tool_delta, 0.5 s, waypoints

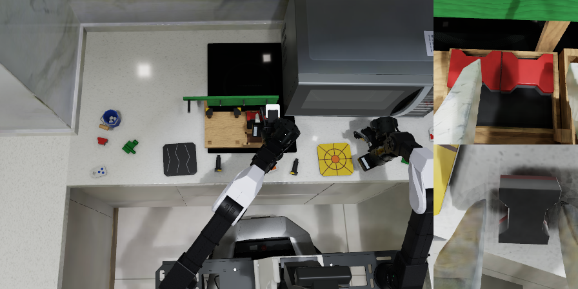R 513 1322 330, 0 100 3, 91 -1 42, 48. L 167 1263 472, -1 56 83, 100 0 1, 53. Camera 1336, 0 96 28, 100 0 0

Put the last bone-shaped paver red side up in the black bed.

R497499505500499499499 L500500500500500500501
